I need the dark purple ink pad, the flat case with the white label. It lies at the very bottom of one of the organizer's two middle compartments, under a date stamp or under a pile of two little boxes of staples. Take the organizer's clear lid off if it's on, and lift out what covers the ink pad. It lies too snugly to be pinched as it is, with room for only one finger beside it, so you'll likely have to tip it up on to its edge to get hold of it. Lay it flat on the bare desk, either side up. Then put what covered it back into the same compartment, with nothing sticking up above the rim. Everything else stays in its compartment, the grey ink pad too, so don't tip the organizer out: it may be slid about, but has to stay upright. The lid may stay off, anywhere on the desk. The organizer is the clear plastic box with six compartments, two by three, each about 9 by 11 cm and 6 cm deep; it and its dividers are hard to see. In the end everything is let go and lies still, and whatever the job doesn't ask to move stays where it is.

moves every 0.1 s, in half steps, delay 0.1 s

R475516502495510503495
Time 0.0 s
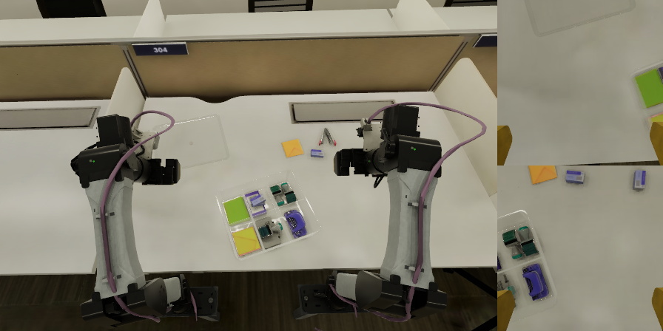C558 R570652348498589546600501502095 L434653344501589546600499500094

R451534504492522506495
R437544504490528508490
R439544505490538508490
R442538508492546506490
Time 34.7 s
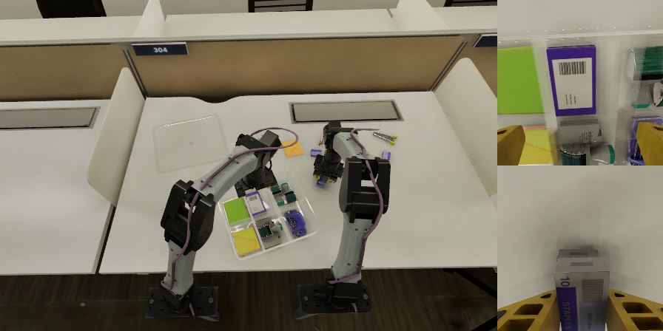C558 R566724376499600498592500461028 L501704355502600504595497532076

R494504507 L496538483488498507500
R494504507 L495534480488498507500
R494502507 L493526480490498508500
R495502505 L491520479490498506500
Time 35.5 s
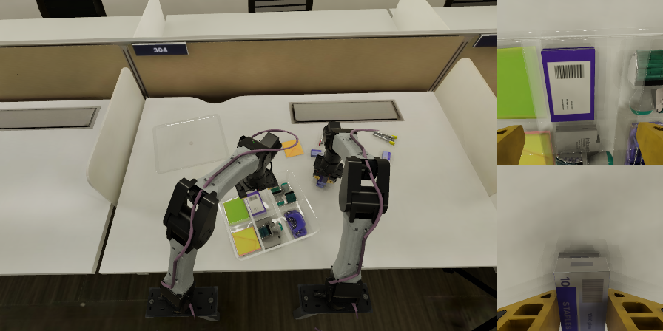C558 R566724376499600498592500461028 L501707355503600503594497534076

R495498505 L489516479492500508500
R494498507 L489516479492500508500
R494498507 L489516479492500508500
R494498507 L489516479492500508500
R494498507 L489516479492500508500
R494498507 L490514481492500506500
R494498507 L491510485494500507500
R495498505 L492508490495500505500
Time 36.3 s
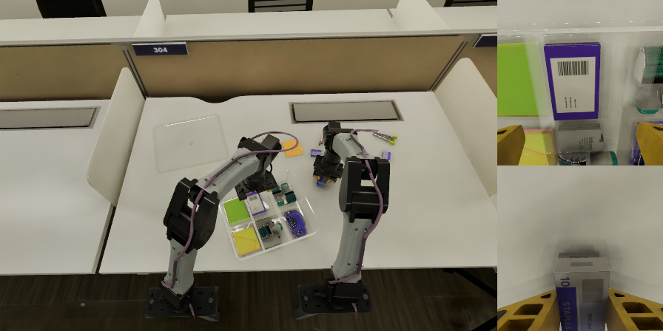C558 R566725376499600498592500461028 L501708354501600501594499534076

R495498505 L494506492
R495498505 L494506492
R495498503 L493506494
R497498503 L493504494
R495498503 L495504495
R495498503 L495504495
R495498503 L495504495
R495498503 L495504495
R495498503 L495502495
R495498503 L495502495
R495498503501500502516 L495510495497502503500
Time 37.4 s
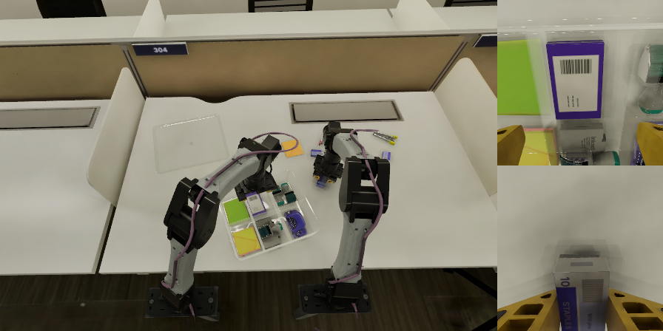C558 R566725377499600499592501461028 L501709353501600500594500534076

R497498503499500502516 L495518495497506503500
R499468502499498502511 L495518495497506503500
R499438502499494502500 L499514498
R499420502500492500500 L499508502
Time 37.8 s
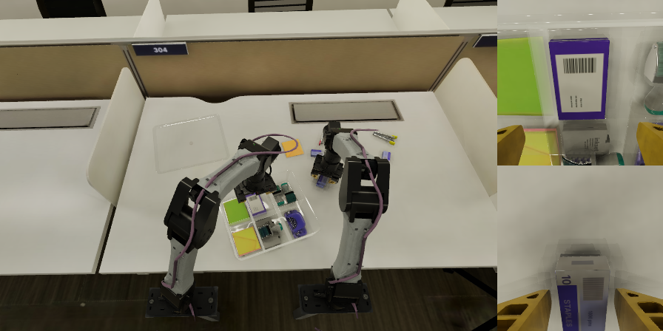C558 R566724377499600498592501462043 L500710353500600498594501534076

R491410496500476500500 L499504502
R486404484498464499500 L500504500
R468408473499452502500 L500504500
R448412468502446501500 L500504500
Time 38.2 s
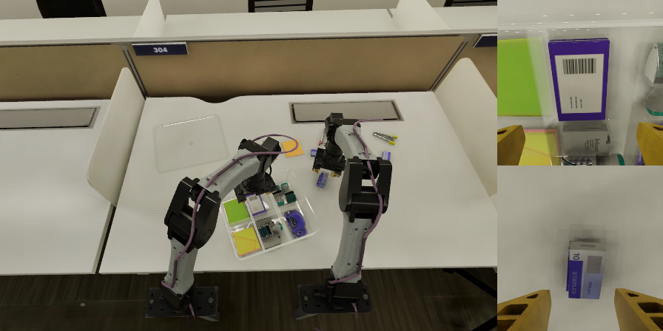C558 R565715378498600497596501471043 L500711353500600498594501533076

R430428461502442501500 L500504500
R423446461502442501500 L500504500
R424464458502444501500 L500528500
R427476454500446500500 L498550501
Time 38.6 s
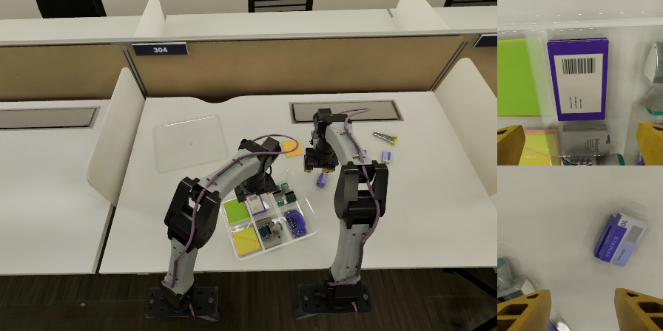C558 R556707376499600498600501496043 L500711353500600498594501533076

R431484457502446501500 L498570501
R432484466504448501500 L500570506
R454484478506462502500 L505546512505500497500
R474496489508478502500 L507530514507500496500
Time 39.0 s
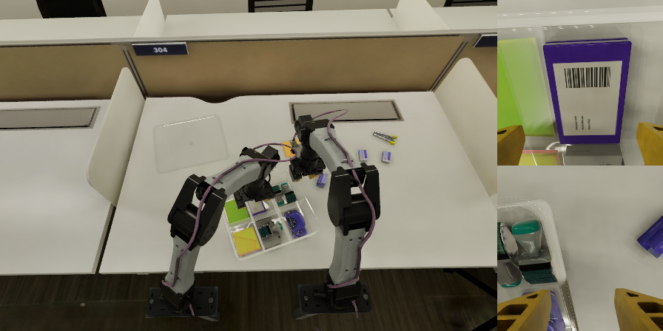C558 R543708368500600494596502527043 L499721351498600496595504532076

R489508495508490502500 L505518514507500496500
R495514497508494502500 L502518509
R493510502510496503500 L502516509
R495506505510498503500 L502516509
